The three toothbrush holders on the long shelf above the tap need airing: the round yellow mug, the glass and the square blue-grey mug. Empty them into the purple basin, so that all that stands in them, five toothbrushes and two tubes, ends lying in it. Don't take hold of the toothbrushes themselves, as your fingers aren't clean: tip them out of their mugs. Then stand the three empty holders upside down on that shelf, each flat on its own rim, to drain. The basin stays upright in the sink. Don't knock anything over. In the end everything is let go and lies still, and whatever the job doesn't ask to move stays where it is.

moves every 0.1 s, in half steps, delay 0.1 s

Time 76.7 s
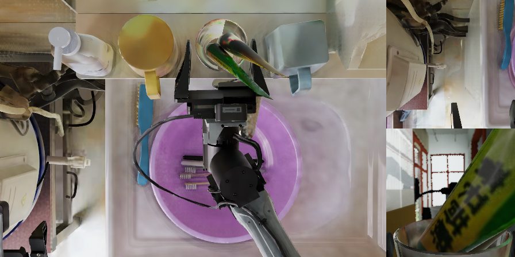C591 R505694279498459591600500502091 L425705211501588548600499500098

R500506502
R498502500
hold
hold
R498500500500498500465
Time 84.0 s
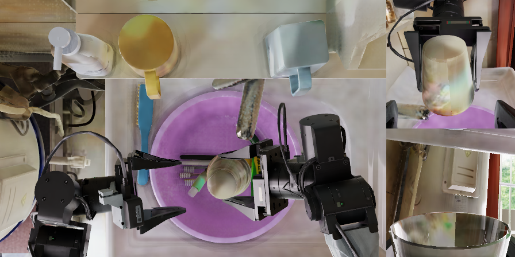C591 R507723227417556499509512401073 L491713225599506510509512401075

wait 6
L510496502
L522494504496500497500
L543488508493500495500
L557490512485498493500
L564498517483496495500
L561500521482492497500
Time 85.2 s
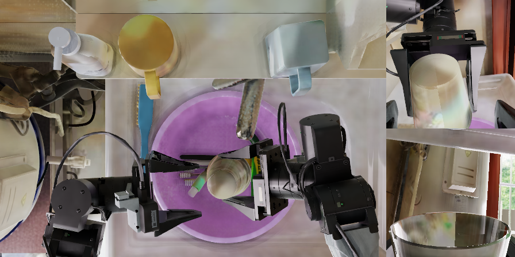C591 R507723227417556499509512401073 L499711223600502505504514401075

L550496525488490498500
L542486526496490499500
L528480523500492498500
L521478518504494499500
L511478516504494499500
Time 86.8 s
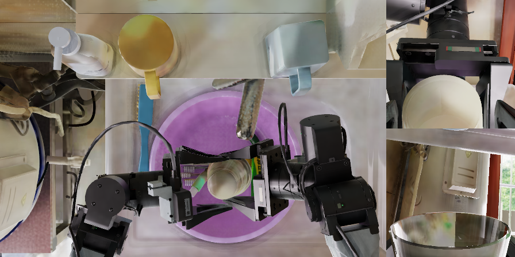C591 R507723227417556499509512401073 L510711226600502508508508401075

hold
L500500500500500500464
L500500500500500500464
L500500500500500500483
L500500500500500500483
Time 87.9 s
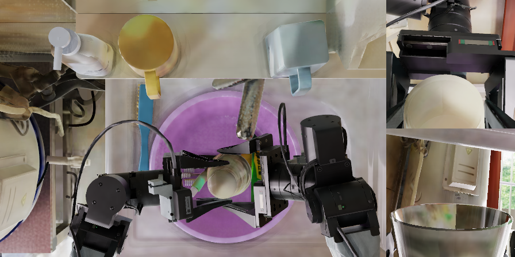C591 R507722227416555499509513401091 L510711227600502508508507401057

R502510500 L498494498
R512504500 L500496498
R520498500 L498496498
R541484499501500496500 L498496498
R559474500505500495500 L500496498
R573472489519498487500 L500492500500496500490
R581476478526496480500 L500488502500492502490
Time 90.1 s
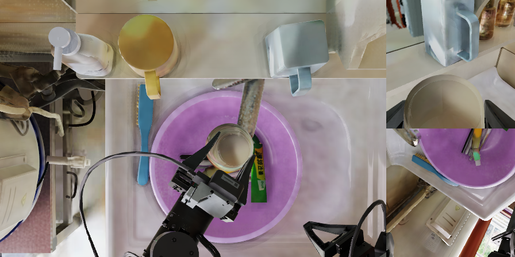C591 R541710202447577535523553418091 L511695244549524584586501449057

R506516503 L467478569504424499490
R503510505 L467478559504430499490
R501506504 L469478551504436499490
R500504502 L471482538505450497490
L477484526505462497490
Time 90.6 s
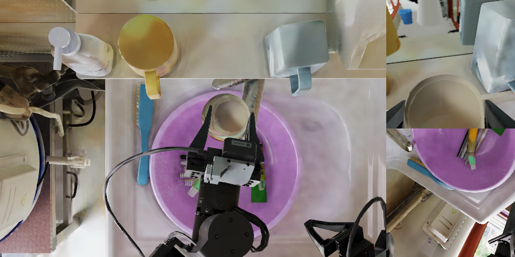C591 R542712202448579533525551418091 L509692255512525596599503487057

L481490515505474497490
L488492508504484499490
L495498505502490498490
L499498506502494500490
L501498506
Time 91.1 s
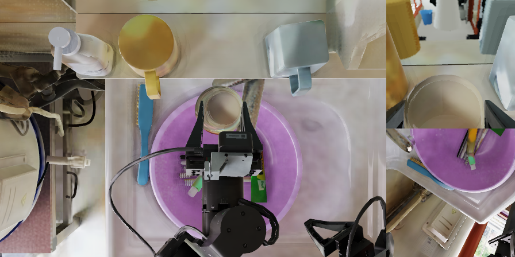C591 R542713202448579533525551417091 L506691257501523597600502499057

L501500506
L501502504
hold
hold
hold
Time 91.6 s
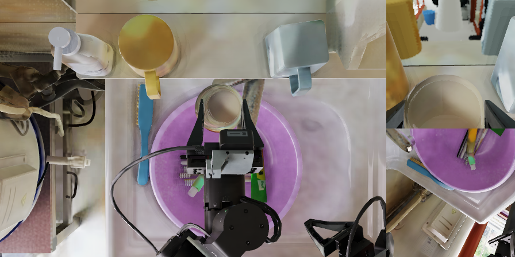C591 R542713202448579533525551417091 L506691258499523597600502500057

hold
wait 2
L502500513
L502498525
L503500553
L503502576
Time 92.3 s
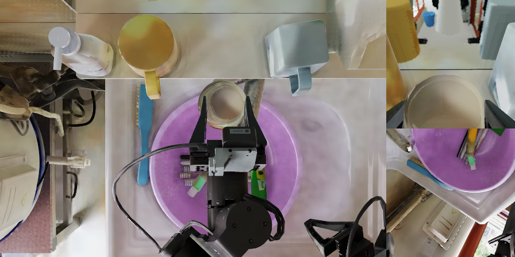C591 R542713202448579533524551417091 L508690260499521598600501501057

L496508591
L496512593495504503490
L499516575495506503490
L501516561498506502490
L502522537498506502490
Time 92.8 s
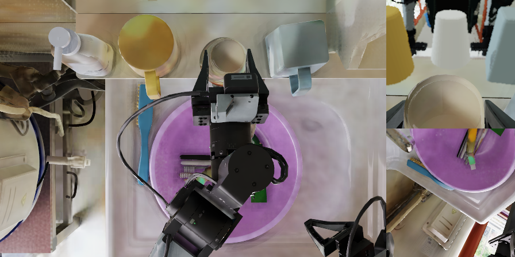C591 R542713202448579533524551417091 L508691276497522598600500503057

L500526522497506504490
L498524514497506504490
L494526509497504504490
L492530509495504505490
L493532507493504505490
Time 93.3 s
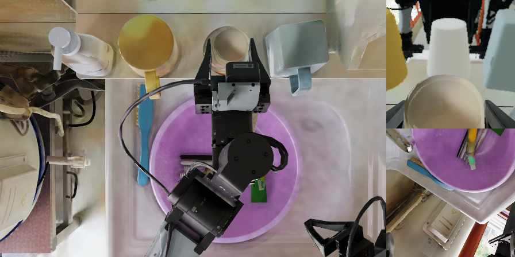C591 R542713202448579533524551417091 L509692279499520598600499501057

L491526506495504505490
L491524506495502505490
L491524506495502505490
L491520506495502505490
L491518505495502503490
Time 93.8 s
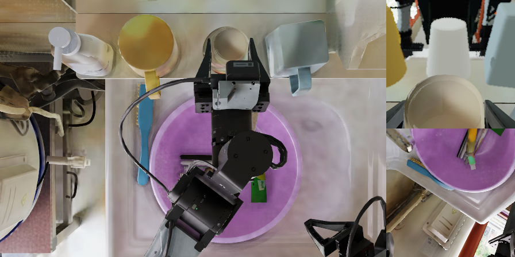C591 R542713202448579533524551417091 L509694280499521598600500501057

L496508501
hold
hold
hold
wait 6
L498498498500500500520
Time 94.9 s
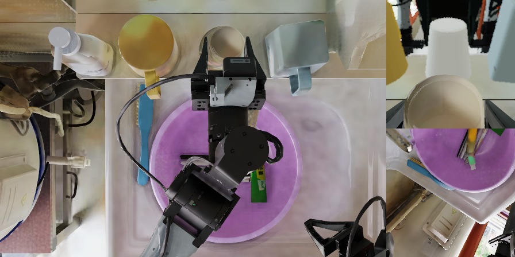C591 R542713202448579533524551417091 L508696281499523597600501501057

L498498498500500500520
L500498498500500500514
L500494498
L500492498
L500492498
L499490496
L499488492
L500484480
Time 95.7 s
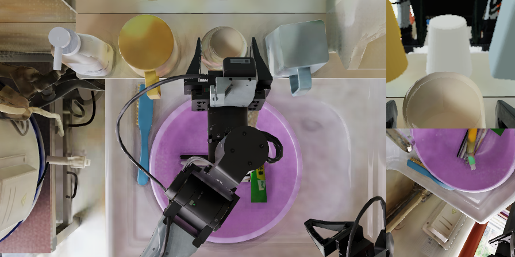C591 R542713202448579533524551417091 L507696280499523597600502501076

L502484468
L501482445
L505482426
L507478400
L504476385
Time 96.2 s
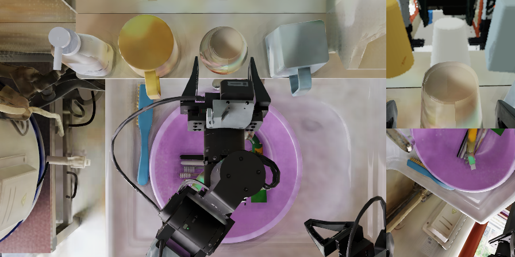C591 R542713202448579533524551417091 L507692271501524597600503498076

L499478388503494496500
L495484400503492496500
L492496430500490498500
L494508454498490500500
L496516479498490500500
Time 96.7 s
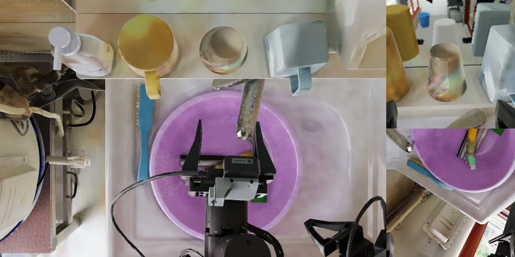C591 R542713202448579533524551417091 L508685249503522598600502497076

L499518492498492500500
L500516498498494500500
L502514500
L502514500
L502512500
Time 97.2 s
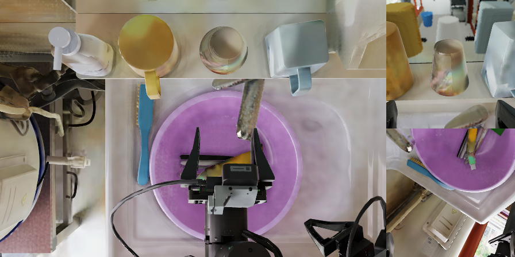C591 R542713202448579533524551417091 L507686248501522598600502499076

L504512501
L504512501
L504512503
L504512503
L504510503
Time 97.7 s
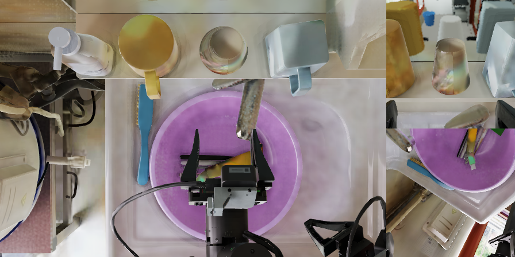C591 R542713202448579533524551417091 L507686247499522598600501501076

L504508503
L506508503
L506508503
L504508503
L504506503
L502504502
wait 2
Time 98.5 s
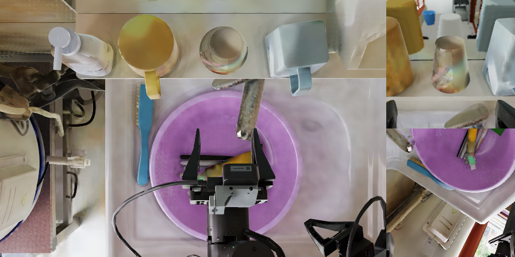C591 R542713202448579533524551417091 L507687247499522597600502501076

hold
hold
hold
hold
hold
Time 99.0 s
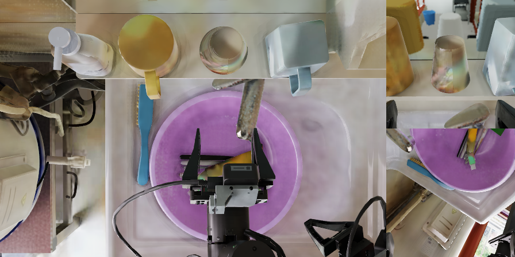C591 R542713202448579533524551417091 L507687247499522597600502501076

hold
hold
hold
hold
hold
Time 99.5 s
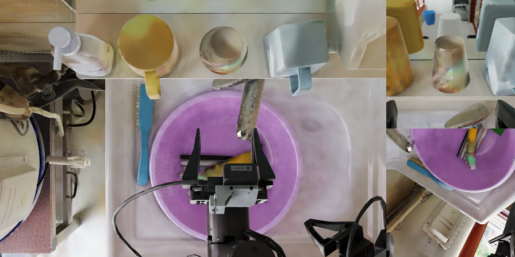C591 R542713202448579533524551417091 L507687247499522597600502501076

hold
hold
hold
hold
hold
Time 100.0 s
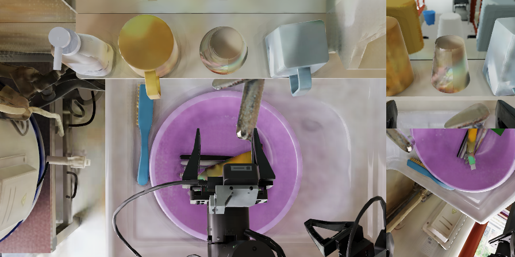C591 R542713202448579533524551417091 L507687247499522597600502501076

done
